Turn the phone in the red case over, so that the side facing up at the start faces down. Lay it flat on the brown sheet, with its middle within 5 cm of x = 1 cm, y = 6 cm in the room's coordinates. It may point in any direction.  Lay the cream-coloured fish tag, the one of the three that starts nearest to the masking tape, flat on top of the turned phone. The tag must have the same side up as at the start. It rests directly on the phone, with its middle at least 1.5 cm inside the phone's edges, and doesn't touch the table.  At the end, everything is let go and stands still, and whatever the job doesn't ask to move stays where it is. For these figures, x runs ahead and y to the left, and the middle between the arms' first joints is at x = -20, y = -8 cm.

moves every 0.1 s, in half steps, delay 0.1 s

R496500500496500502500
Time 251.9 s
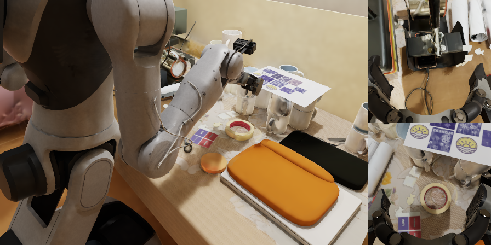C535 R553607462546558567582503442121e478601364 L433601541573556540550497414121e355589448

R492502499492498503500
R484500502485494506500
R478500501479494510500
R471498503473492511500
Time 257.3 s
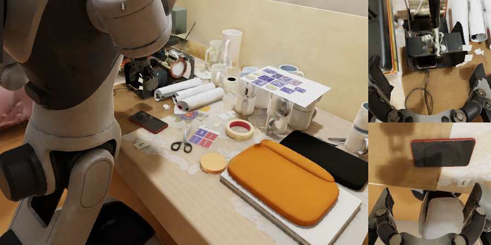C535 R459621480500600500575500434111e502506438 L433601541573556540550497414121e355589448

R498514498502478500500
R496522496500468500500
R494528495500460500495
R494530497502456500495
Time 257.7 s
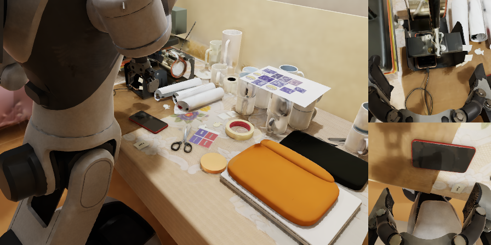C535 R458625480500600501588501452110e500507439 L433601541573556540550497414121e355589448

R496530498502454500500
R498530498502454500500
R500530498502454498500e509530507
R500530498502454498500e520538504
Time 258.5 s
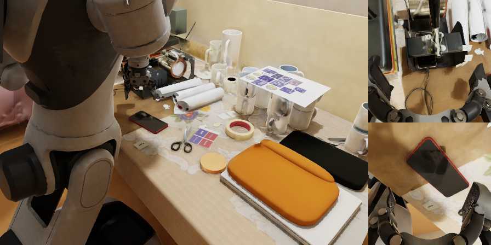C535 R456636480498600505599501517107e498514442 L433601541573556540550497414121e355589448

R492530497500456502500
R494530497502456500500
R498532498502454498500e510536501
R498532498502454500500e520544498
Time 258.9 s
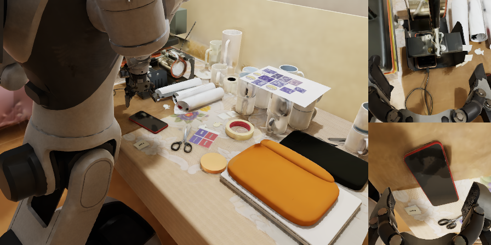C535 R456642480497600506584499554107e499519443 L433601541573556540550497414121e355589448

R492528497502462504500
R496524498502466500500
R500518500502476498500e517532496
R500512500500484500500e529538491
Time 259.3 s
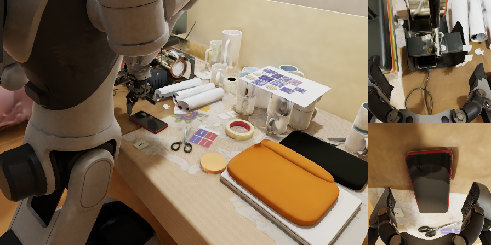C535 R455647479495600507567498574107e500525443 L433601541573556540550497414121e355589448

R496506498
hold
hold
hold
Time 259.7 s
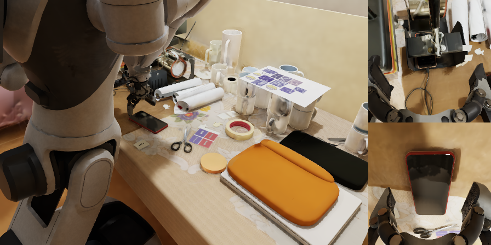C535 R455648479493600506566500575107e503529442 L433601541573556540550497414121e355589448

R500506502500502500491
R500512500500502498491
R500512500500500498494
R500514498e519536490
R500514498e526544487
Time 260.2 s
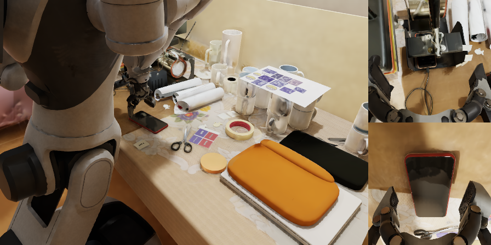C535 R455650479495600506565498576099e503531442 L433601541573556540550497414121e355589448

R496514496
R498514500
R500514500
R500514498e511530491
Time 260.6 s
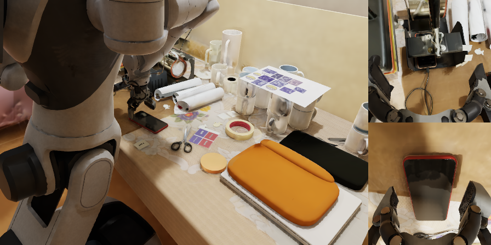C535 R455652479494600506566499575099e506537440 L433601541573556540550497414121e355589448

R500514498e513534489
R498516500
R498514500
R500514500
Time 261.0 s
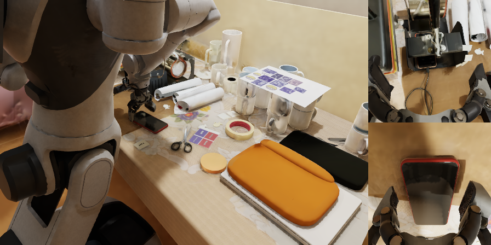C535 R455655479494600506566499575099e507542439 L433601541573556540550497414121e355589448

R500514498e507528491
R500514498e509530489
R496512498
R498508500
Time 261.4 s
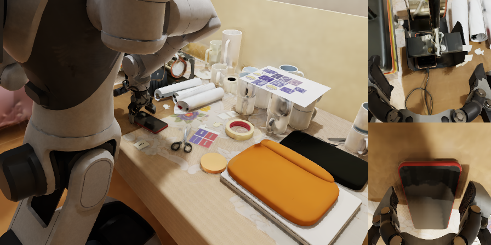C535 R455658479494600506566499575099e508545438 L433601541573556540550497414121e355589448

R500506500
R500506500
R500500500
hold
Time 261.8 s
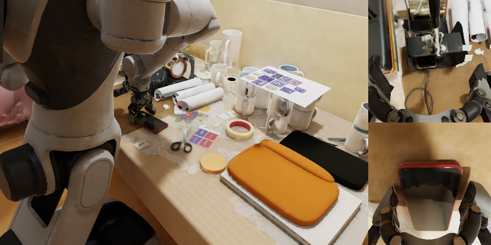C535 R455658479494600506566500575099e508546438 L433601541573556540550497414121e355589448

R500498500
hold
R500496500500500500491
R500494500500500500491
R500494500500500500464
R500498500500500500469
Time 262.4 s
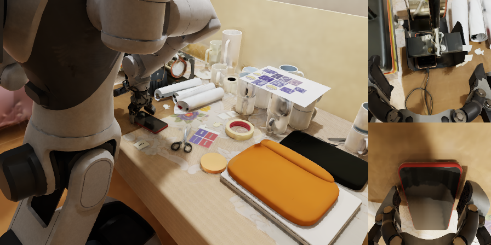C535 R454657479494600506566500575086e508545438 L433601541573556540550497414121e355589448

R502498500500500500480e504506496
R502498500500500500482e502510496
R500498498500502500482
R500498500500500500482
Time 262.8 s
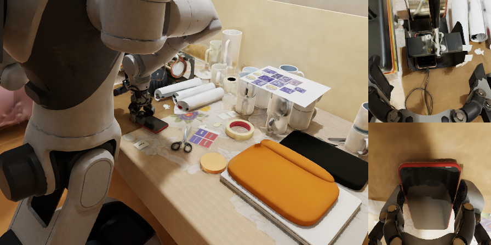C535 R455657479494600506566499575079e509546438 L433601541573556540550497414121e355589448

hold
hold
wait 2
R500492502
R502484502
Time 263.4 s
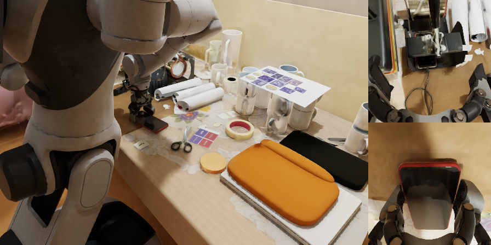C535 R455656479494600506566499575079e509545437 L433601541573556540550497414121e355589448

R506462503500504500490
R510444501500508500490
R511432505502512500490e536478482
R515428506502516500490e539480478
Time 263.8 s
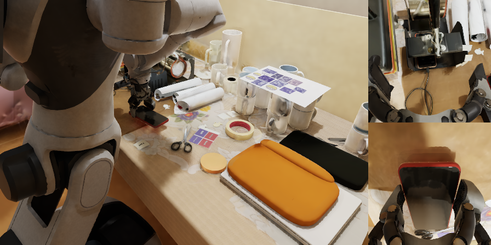C535 R456648479495600506569499573079e512541437 L433601541573556540550497414121e355589448

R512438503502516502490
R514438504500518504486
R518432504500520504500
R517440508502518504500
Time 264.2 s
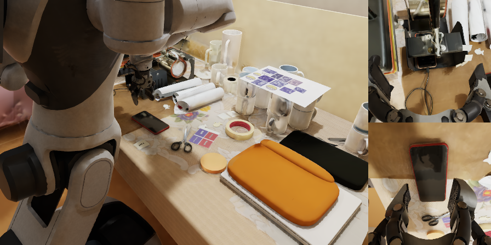C535 R459633480494600506579501562061e518537433 L433601541573556540550497414121e355589448

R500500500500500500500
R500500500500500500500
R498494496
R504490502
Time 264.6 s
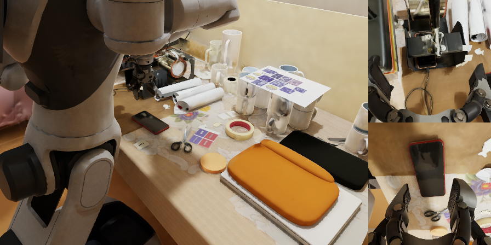C535 R459631480493600507580501560061e520535432 L433601541573556540550497414121e355589448

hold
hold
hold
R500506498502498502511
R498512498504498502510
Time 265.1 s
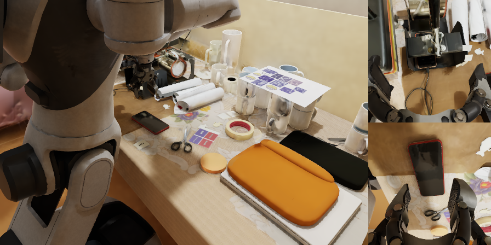C535 R460630480493599508580501560064e521535431 L433601541573556540550497414121e355589448

R499530494507496505518
R497542492511492509513
R500550486511492511519
R499548488511494509513
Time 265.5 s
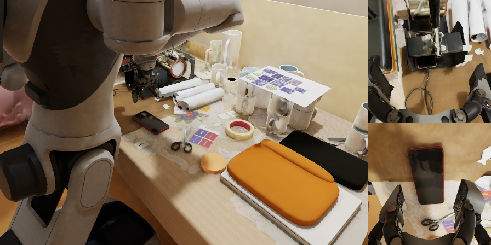C535 R459637480487598516577500564085e523538429 L433601541573556540550497414121e355589448

R499542488509494507508
R499524490504496504500
R499520492504496504500e510522485
R496520496506496505500e510524485
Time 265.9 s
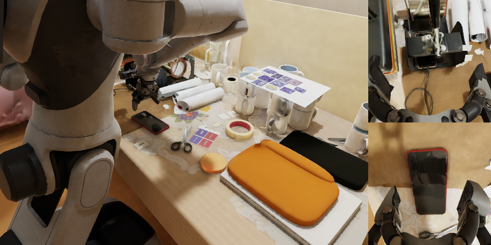C535 R459642479483596520575500566093e525542426 L433601541573556540550497414121e355589448

R497520492503498506500
R499518494504498504500
R501518494504498502500
R499512494
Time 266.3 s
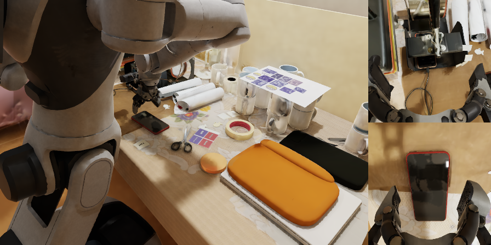C535 R459646479479595523574500568093e527545424 L433601541573556540550497414121e355589448

R499512494502498502500
R498514496504496504500
R501514494
R502508496
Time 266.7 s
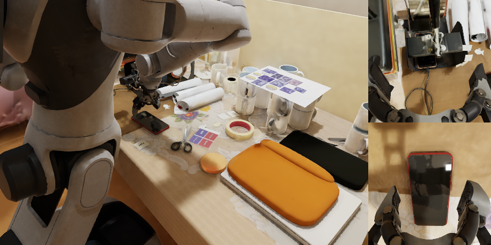C535 R458648478477594525572500569093e527546423 L433601541573556540550497414121e355589448

hold
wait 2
R500508500
R500512500
R498514500
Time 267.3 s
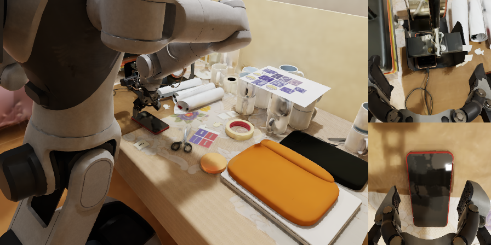C535 R459649478477594525573500569093e527547423 L433601541573556540550497414121e355589448

R496514500
R496514500
R496512500
R498512500
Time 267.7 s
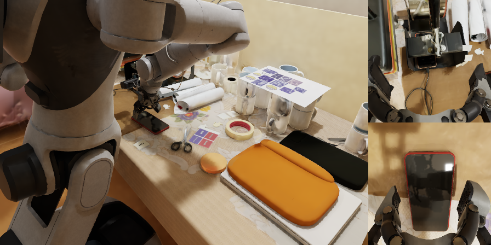C535 R458652478477594525573500569093e526549423 L433601541573556540550497414121e355589448

R498514500
R498514500
R498512500
R498514500
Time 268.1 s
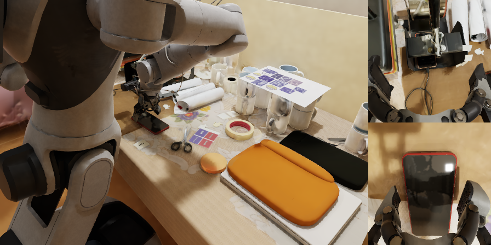C535 R458654478477594525572500569093e525551423 L433601541573556540550497414121e355589448

R498514500
R498510498
R498506500
R498504500
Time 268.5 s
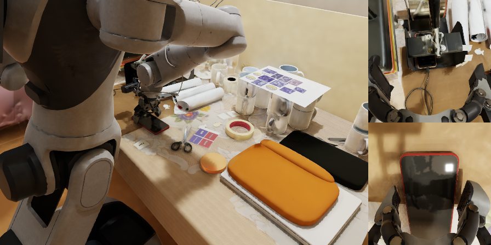C535 R458656478477594524573500569093e525552423 L433601541573556540550497414121e355589448

R498504500
R498506500
R498506500
R498506500
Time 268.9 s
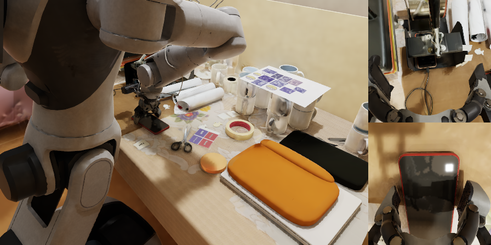C535 R458657478477594525573500569093e525552423 L433601541573556540550497414121e355589448

R498506500
R498506500
R500500500
hold
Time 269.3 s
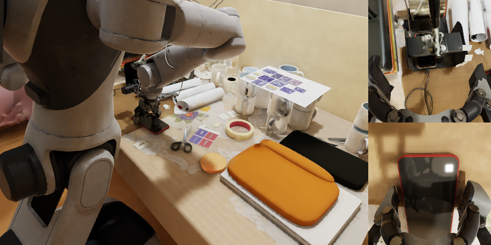C535 R458658479476594525572500569095e524552423 L433601541573556540550497414121e355589448

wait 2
R500500500500500500492
R498498498500500500492
R498498498500500500487
R500498498500500500491
R500500498500500500475
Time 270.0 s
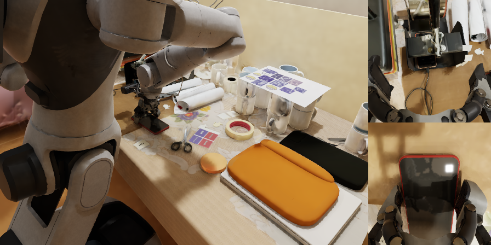C535 R458657478476594525572500569084e524552423 L433601541573556540550497414121e355589448

R500500498500500500476
R500500498500500500477
R500500498500500500477
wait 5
R500498500
R500496500
R500492502
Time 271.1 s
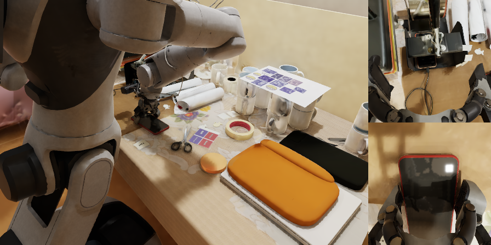C535 R458657478476594525572500569084e525552423 L433601541573556540550497414121e355589448

R500486504
R500482504
R499480506
R499484506
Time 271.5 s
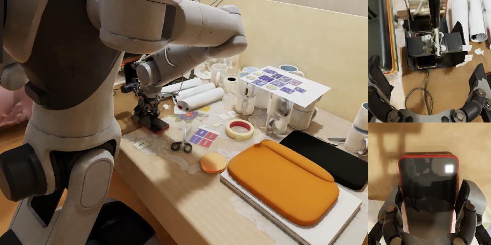C535 R458655477476594524572500569084e525551423 L433601541573556540550497414121e355589448

R499488508
R499492506
R499494506
R497496506
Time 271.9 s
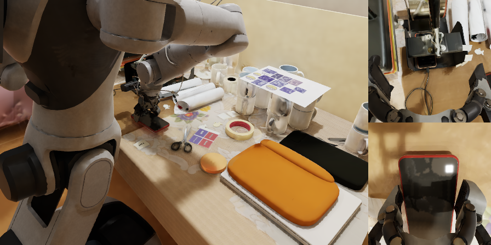C535 R458654478476594524572500569084e526550423 L433601541573556540550497414121e355589448

R497496506
R497496506
R500496504
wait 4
R500496500 L500500500500500500485
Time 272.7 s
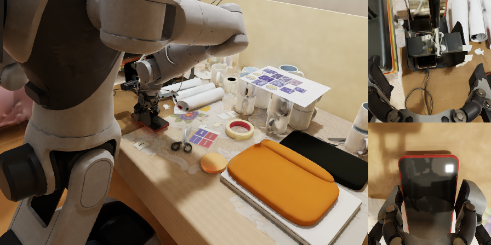C535 R458654478476594525572500569084e526550423 L433601541573556540550497414121e355589448

R500492500 L500500500500500500485
R504478500500504500490 L500500500500500500491
R508464503498508498490
R511444505498512498490
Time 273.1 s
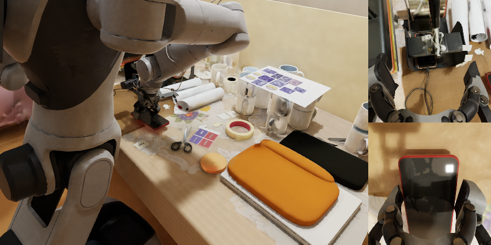C535 R459650478478594524574500567084e527548423 L433601541573556540550497414106e355589448

R513430506498514498490
R510452503500510498490
R509452505500512500490e514490485
R514440502496518500490e518486482 L502500498
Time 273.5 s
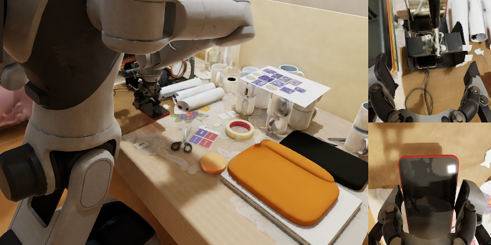C535 R461639478482595525580500560084e530543421 L433601541573556540550497414106e355589448

R509448505498514500490
R511454507499512506490 L507500489492500497500
R515452506498518514490 L512500481487500494500
R523458511499520522490 L524498471481502490500
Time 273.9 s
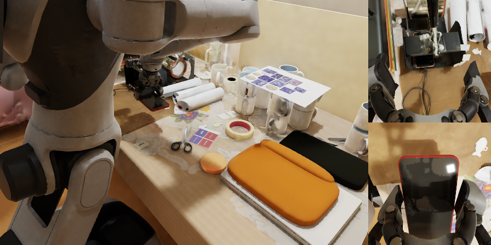C535 R463630479481595525586504551084e532541418 L434602540573557538550493414106e355589448

R523470511501518528490 L528498465475504487500
R523478511501520530490 L531496461473504487500
R523482511500520532490 L531498461473502487500
R525482511500520532490e521532440 L531500459473502487500
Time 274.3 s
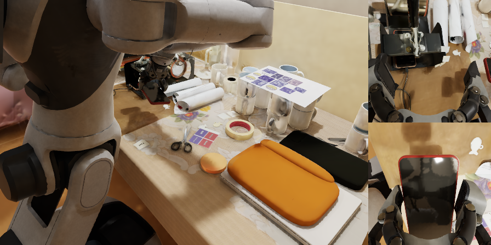C535 R466622482463588529589524539084e539543406 L441601531579555525547471417106e356590449

R527484509500520532490 L531500457471504487500e492496503
R525482509500520534490 L531500459471504487500e485494506
R525484511500520534490 L529502459473504487500
R525484511500518532490 L529502457471502487500
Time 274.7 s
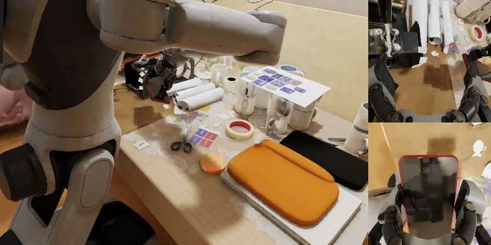C535 R470618484447577535585546528084e542548396 L447600523585551512541450423106e356590449

R525484509498518532490 L529502457471502487500
R525484511498520532490 L531502457471504487500e488494503
R525484511500520532490 L531502459471504487500e483492506
R525484509500518532490 L527504457473504489500
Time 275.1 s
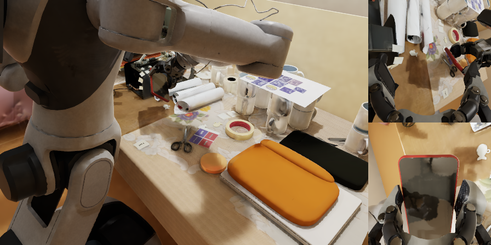C535 R474613486435563542574565518084e542552389 L453600514590543501533432435106e357590447

R525484511500518534490 L529502457471502487500
R525484511500520534490e494530469 L531500457471502487500
R523486509498520532490e491530471 L529502457471504489500e500498496
R523484509498518532490 L531500457471504487500e496498498
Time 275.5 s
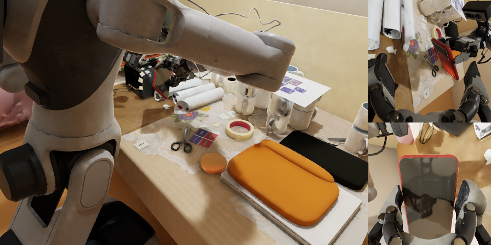C535 R478609488427546551558581509084e541557383 L460600505594533491525417450106e358590446

R523484511500518532490 L529502457471504487500
R523484511500518532490 L529502457469504486500
R521484508500518534490 L529502457469502486500
R523484509500518534490 L531500457471502487500
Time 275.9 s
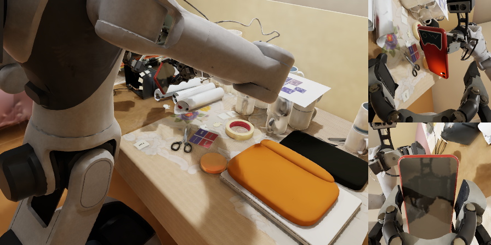C535 R482604491425528560537593504084e540561379 L466600497596521483515407468106e360590443

R523486509498518532490 L531500457471502487500
R521488508499516528490 L526500463473502489500e509500489
R517488506499514524490 L522500468477502491500e505500493
R516490504500512520490 L517502474483504492500
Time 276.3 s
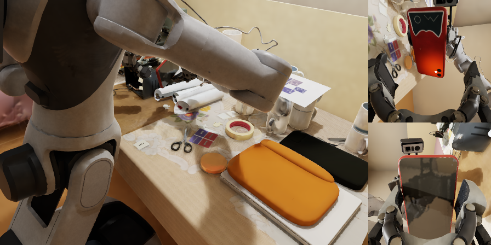C535 R486601493428513568517599500084e539564377 L471599489597510479507401485106e363591440

R508496503501506512490 L512502485489502495500
R506498503501506510490 L510502487490500497500
R506494503501506512490 L510498485491500495500
R506494503501506510490 L510500485491500495500
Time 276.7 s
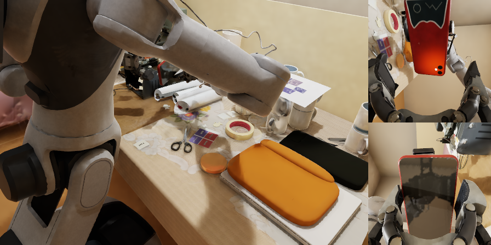C535 R488599493430506571508600499084e538565375 L473599486597505478503400493106e364591438

R506496503499504508490 L509500489492502497500
R506496503499504508490 L509500491492502497500
R504498500499504506490e493512493 L505500493
R504498500501504506490e493512493 L505500493494500497500
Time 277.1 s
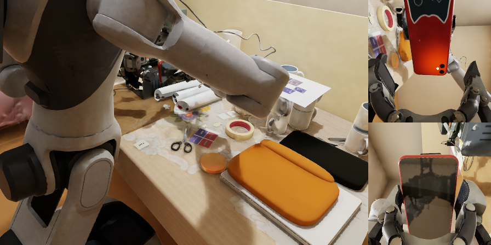C535 R489598494432503574503600499084e537567375 L475599484597502477501400497106e365591437

R504496500501504508490 L507498491494500497500
L505500491
L502500496
hold
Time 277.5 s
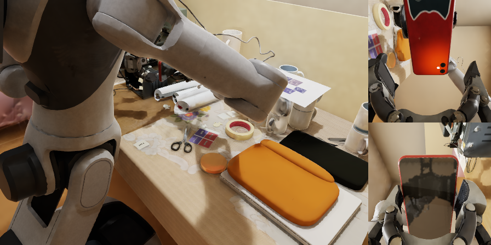C535 R490598494433501575500600499084e536568374 L476599483597500477500400500106e366591436

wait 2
L504502496
L511502493
L522500486498500498500
L528500481
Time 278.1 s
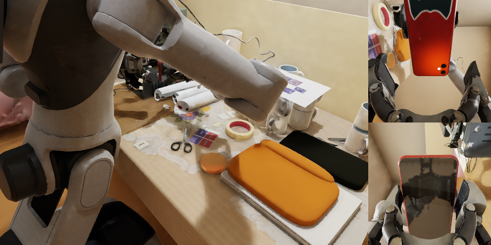C535 R490598494433500575500600499084e536568374 L478599482597500477500400500106e367591436

L533500480498500500495
L530498481500500500495
L522498486
L517500488
